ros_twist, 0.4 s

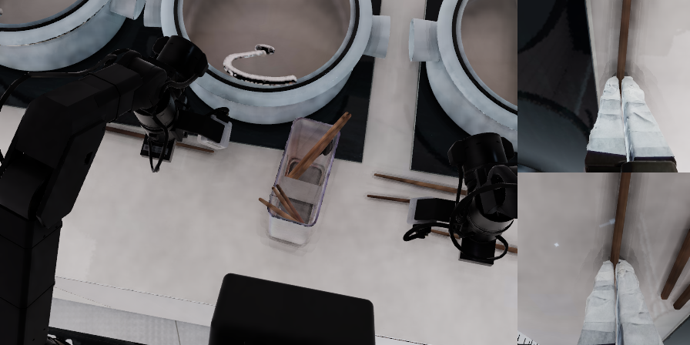R 302 -276 13, 0 -17 -99, 100 -4 0, 5. L 372 226 13, 8 0 -100, -100 2 -8, 5. Camera 58 16 884, 31 6 -95, 19 -98 0

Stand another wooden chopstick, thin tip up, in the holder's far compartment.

right_twist: {linear: {x: -0.003, y: 0.021, z: 0.085}, angular: {x: 0.25, y: -0.04, z: -0.03}}
right_gripper: {position: 0.000}
left_twist: {linear: {x: -0.006, y: -0.015, z: 0.083}, angular: {x: -0.26, y: 0.00, z: 0.02}}
left_gripper: {position: 0.000}
